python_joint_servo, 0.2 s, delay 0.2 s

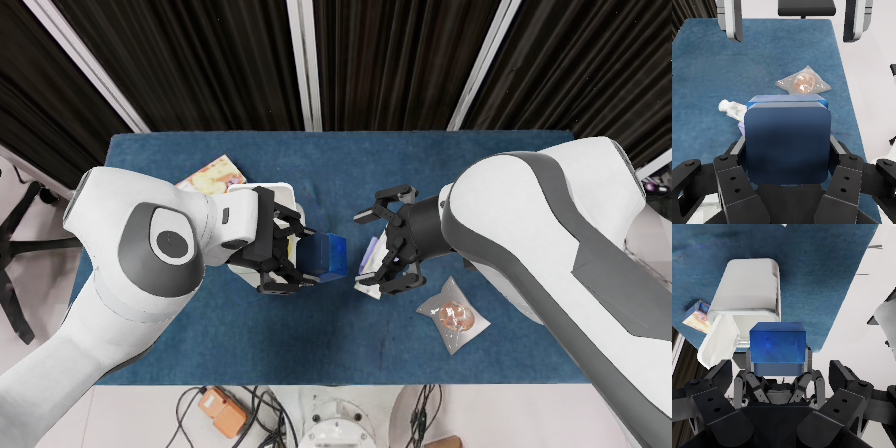R joints 16 -22 -3 -146 53 121 26, 387 -16 315, -4 71 -70, -100 -5 0, 85. L joints -18 -22 9 -154 -55 128 69, 387 62 260, 4 -71 -70, -100 -6 0, 62. Camera 204 10 864, 37 2 -93, 5 -100 0
right.servo_j([0.282, -0.393, -0.055, -2.555, 0.918, 2.104, 0.453])
right.gripper.move(0.085)
left.servo_j([-0.315, -0.387, 0.165, -2.683, -0.957, 2.234, 1.210])
left.gripper.move(0.062)

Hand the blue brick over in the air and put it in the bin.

right.servo_j([0.338, -0.278, -0.012, -2.550, 1.004, 2.208, 0.386])
left.servo_j([-0.313, -0.394, 0.164, -2.692, -0.956, 2.238, 1.211])
left.gripper.move(0.022)
